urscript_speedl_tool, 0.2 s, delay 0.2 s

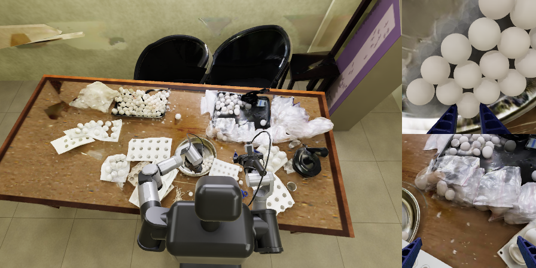R 228 1194 528, -12 56 82, 99 -2 15, 103. L -83 1403 478, 1 100 1, 87 0 -49, 24. Camera 1426, -2 88 48, 100 2 0

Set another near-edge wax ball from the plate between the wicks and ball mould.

speedl(in_tool([0.000, 0.000, 0.000, 0.00, 0.00, 0.00]), a=5) # right
rq_move(0) # right
speedl(in_tool([0.003, -0.001, -0.023, 0.00, 0.00, 0.00]), a=5) # left
rq_move(212) # left
